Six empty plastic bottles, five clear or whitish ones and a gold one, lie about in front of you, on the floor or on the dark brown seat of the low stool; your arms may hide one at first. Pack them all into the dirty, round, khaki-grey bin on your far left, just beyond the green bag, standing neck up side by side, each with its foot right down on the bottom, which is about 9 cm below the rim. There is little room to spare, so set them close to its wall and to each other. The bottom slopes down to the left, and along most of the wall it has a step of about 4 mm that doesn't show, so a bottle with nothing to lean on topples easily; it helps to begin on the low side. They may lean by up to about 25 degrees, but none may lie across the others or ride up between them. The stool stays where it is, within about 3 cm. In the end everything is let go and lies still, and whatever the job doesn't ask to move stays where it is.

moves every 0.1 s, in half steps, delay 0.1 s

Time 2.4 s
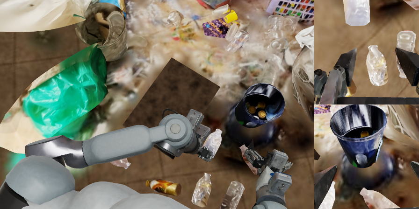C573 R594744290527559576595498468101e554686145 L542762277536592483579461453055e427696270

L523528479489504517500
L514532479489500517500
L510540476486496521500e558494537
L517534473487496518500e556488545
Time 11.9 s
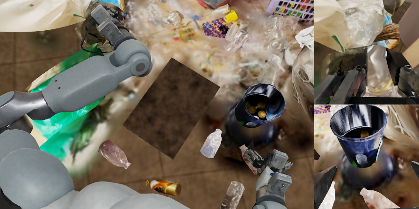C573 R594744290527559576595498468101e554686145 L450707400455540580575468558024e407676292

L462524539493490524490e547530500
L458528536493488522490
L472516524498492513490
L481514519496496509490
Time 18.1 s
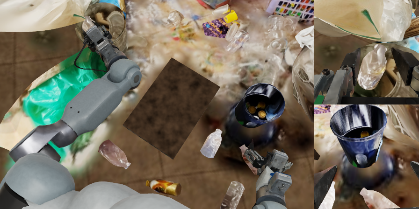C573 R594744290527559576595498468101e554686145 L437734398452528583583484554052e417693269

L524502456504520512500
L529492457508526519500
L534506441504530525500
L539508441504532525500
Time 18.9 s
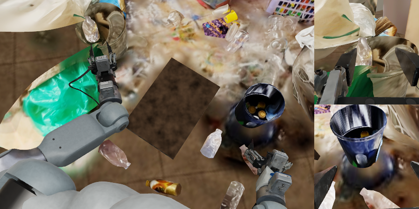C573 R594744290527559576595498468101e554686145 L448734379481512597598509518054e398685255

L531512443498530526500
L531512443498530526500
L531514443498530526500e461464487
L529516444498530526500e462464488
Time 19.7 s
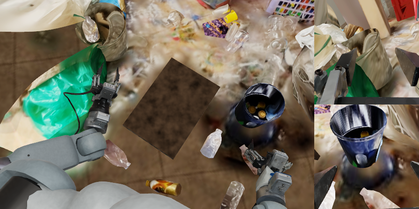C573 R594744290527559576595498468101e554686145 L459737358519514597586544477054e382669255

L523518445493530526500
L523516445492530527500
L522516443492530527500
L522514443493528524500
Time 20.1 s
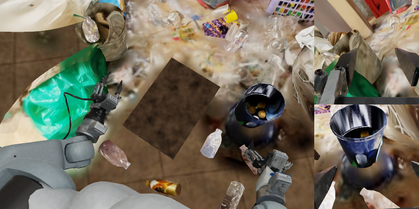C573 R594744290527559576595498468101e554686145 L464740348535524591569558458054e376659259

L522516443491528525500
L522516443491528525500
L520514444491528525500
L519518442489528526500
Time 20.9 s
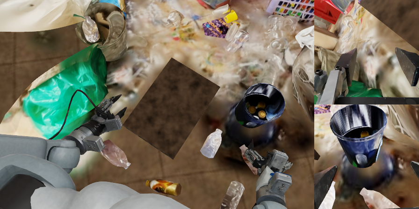C573 R594744290527559576595498468101e554686145 L471748326551553568521569431054e371641271

L515516442489524526500
L516516440487524527500
L516518440487524527500
L516518441488522529500
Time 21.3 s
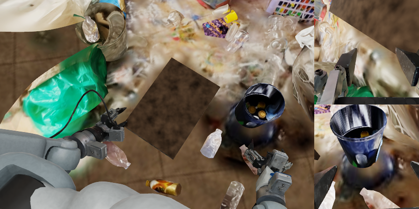C573 R594744290527559576595498468101e554686145 L472752314549569554494564424054e371637275

L515520438488520529500
L515520438487520527500
L513524434485518528500
L512524437486516530500
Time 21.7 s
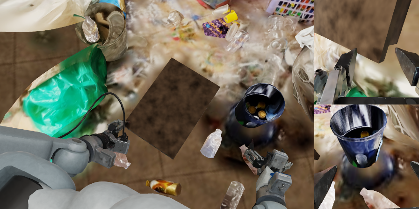C573 R594744290527559576595498468101e554686145 L473758302538583540469553421054e372641274

L513526434486516530500
L511526435486516530500
L490534438487508534500e521616339
L483538439487506539500e544608379
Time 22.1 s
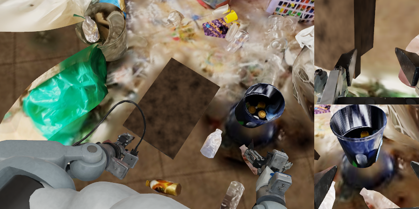C573 R594744290527559576595498468101e554686145 L474763289523593529449537422054e375656260

L488540439487506534500e554594426
L496536450489506526500
L496532459491504521500
L498530471494504514500e534542466
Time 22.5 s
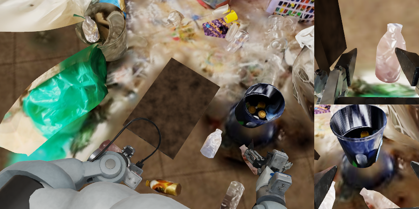C573 R594744290527559576595498468101e554686145 L471770280504598521441520422054e383670247

L498528479496502509500e528532451
L492526481496500509500
L492522489497500506500
L498518492497500504500e520516457
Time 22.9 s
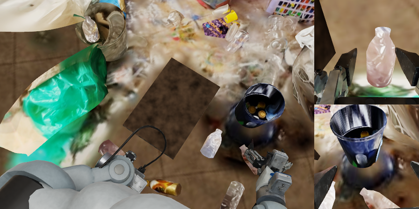C573 R594744290527559576595498468101e554686145 L470775276497598518438513422054e388677241

L499516489497500504500e524518442
L497514486496498505500
L494514492498500505500
L497514495e524512456
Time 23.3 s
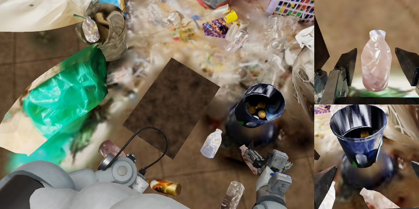C573 R594744290527559576595498468101e554686145 L469777275494598517438510422054e391679234

L501510493e521510455
L498506492
hold
hold
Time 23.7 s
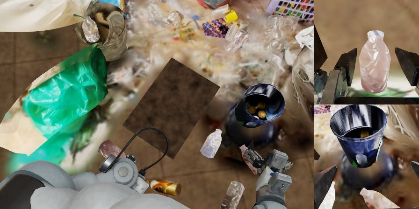C573 R594744290527559576595498468101e554686145 L469779274493598517438509422054e394680230

hold
L501524502498500501500
L499542503
L497540504e527512465
L496532502501502502494e527510456
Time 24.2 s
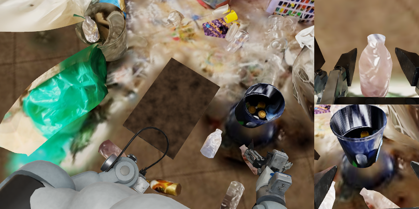C573 R594744290527559576595498468101e554686145 L469784275493598517437509423054e396681228

L496530497500500500494
L493528499498500501495
L496522500
L500512504e517506477
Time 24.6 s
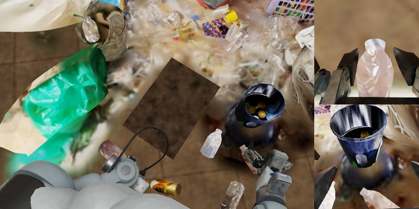C573 R594744290527559576595498468101e554686145 L468789274493598516437508423049e399683223

L501510502e519504472
L499514498
L496516500
L498516501
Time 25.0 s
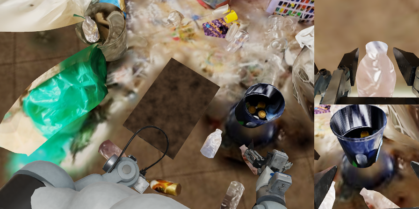C573 R594744290527559576595498468101e554686145 L468792275493598516437508423049e401684221

L501510502
L501506502500500500460
L501502502502500499460e506502490
L503500501502500499463e506500490
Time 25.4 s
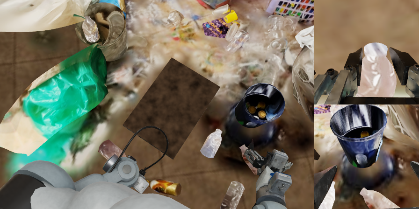C573 R594744290527559576595498468101e554686145 L468793275493598517437509423028e402684221

L501500497500498500474
L500500500500500500474
L502500499500500500474
hold
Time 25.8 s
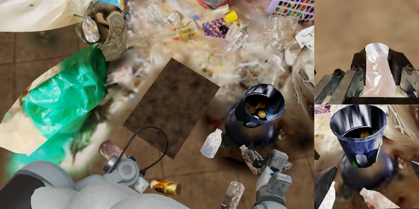C573 R594744290527559576595498468101e554686145 L469793275493598517437509423027e401683220

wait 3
L499468512504500498490
L499438523504500495490
L504408546510502485490
L510396558515502476490
L509390563519504472490
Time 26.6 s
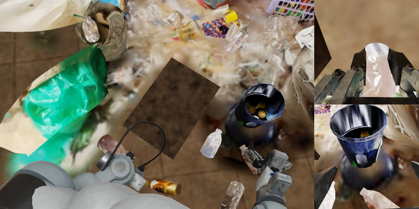C573 R594744290527559576595498468101e554686145 L470778282502597522438519424027e395677220

L510390565520506469490
L505394570523504470490
L504396575526500473490
L499402575527496474490
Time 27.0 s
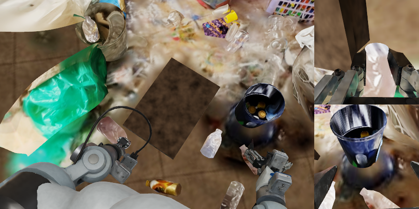C573 R594744290527559576595498468101e554686145 L472757295524590537443544430027e384665217

L498404578527492474490
L494414578527486474490
L492422579527482474490
L489434574524480476490e510490468
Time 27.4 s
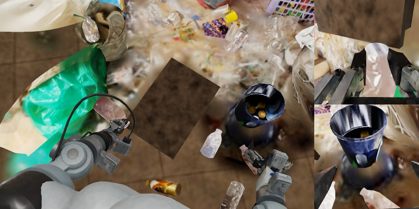C573 R594744290527559576595498468101e554686145 L473740311536575555460566437027e382658211

L489440574522478477490e517502473
L487448570519476476490
L486454568518474475490
L485458569517474473490
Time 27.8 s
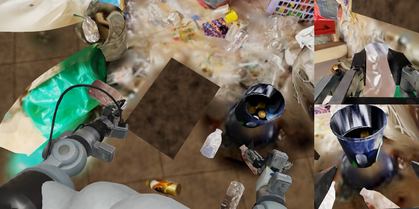C573 R594744290527559576595498468101e554686145 L471729325537559571483580442027e387660205

L486462567515474474490
L483466566515474474490
L486466564515474472490
L483472561513474473490e531538506
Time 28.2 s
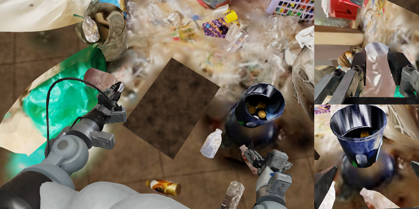C573 R594744290527559576595498468101e554686145 L469721338534544583510586450027e396667201

L484472560512474471490e525538516
L487478557510476472490
L487480557509476470490
L485480558509474470490e531542524
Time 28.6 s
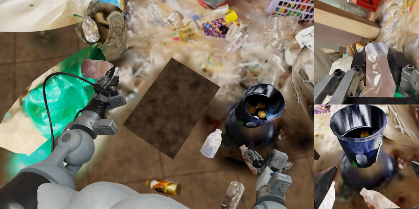C573 R594744290527559576595498468101e554686145 L466716350526531591536585461027e403675203

L482480559509474470490e521538536
L489484556509478470490
L486486555509476470490
L483486557508476468490e530538539
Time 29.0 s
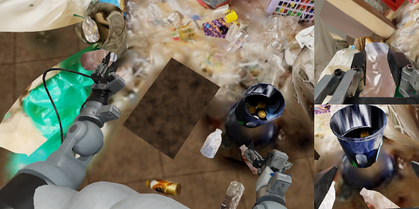C573 R594744290527559576595498468101e554686145 L463713361514521597560576475027e410684208

L481484558508476468490e516534551
L484488556507478471490
L488492554506478469490
L482492555507476467490e537534548
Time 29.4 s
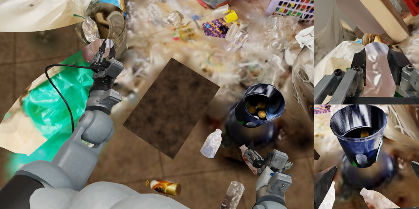C573 R594744290527559576595498468101e554686145 L459710372502514599579561490027e418691216

L478490557507474467490e524530558
L484492556506478469490
L486494555506478469490
L477494555505476468490e540524558
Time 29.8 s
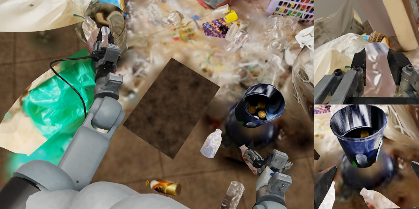C573 R594744290527559576595498468101e554686145 L456709383488511599591541507027e427697226

L475494556505476468490e528520566
L481492558505478470490
L484498556504476469490
L477498555505474468490e539512570
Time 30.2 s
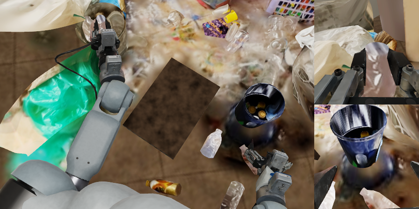C573 R594744290527559576595498468101e554686145 L451708394474513596595519524027e436701238

L474500557505474468490e523506578
L477498560504476473490
L482500559503476471490
L475504559502472470490e542494584
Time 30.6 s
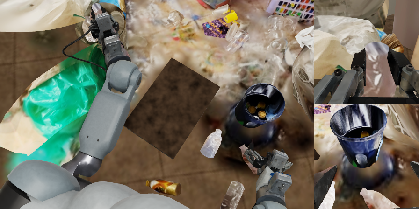C573 R594744290527559576595498468101e554686145 L447708403462517591592499539027e444703250

L470506559503470471490e530488595
L471504565500472482490
L476510562496476488490
L476510553497480490490e509474586
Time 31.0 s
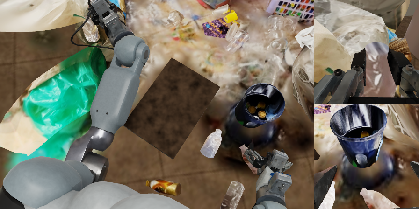C573 R594744290527559576595498468101e554686145 L441709417447524581580483558027e452700268

L484512533497486495490e483480561
L485506528497494506490
L491510525496498509490
L487510523495496512490
